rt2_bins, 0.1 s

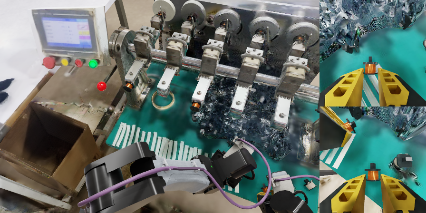R 181 -151 13, 60 23 -77, 36 -93 0, 25. L 262 -44 13, 52 -35 -78, -56 -83 0, 24. Camera -1 81 754, 50 18 -85, 19 -98 -9

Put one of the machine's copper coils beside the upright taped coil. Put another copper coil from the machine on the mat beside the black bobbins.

0 128 128 130 129 128 128 97 127 129 129 128 127 128 96
